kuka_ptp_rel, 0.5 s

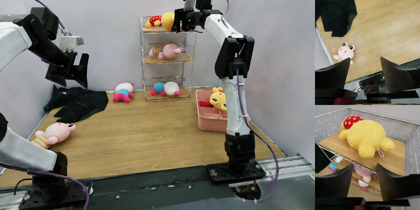R joints 4 120 140 -25 -21 -8, 591 -213 435, 91 41 -9, 42 -90 11, 62. L joints -9 62 80 -64 7 8, 251 252 289, 66 -23 -72, -32 -95 0, 82. Camera -367 36 533, 86 -13 -50, -15 -99 0

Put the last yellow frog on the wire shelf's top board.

R: PTP_REL {A1 -1.95, A2 -15.85, A3 -19.01, A4 3.00, A5 -1.64, A6 -0.09}
R: GRIP(62.9)
L: GRIP(81.5)
